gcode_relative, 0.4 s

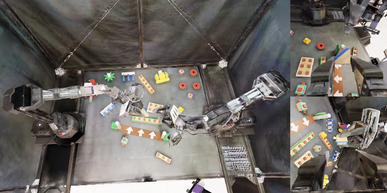R -32 -56 290, 35 79 -51, 34 39 85, 56. L -3 7 253, -36 -78 -51, -93 25 27, 31. Camera -276 10 1033, 42 -2 -91, -5 -100 0

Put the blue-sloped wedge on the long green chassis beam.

T1 G91 G1 X0.4 Y0.2 Z0.0 A0.0 B0.0 C0.0 S57.4
T2 G91 G1 X-0.5 Y0.1 Z-0.4 A0.0 B0.0 C0.0 S0.0
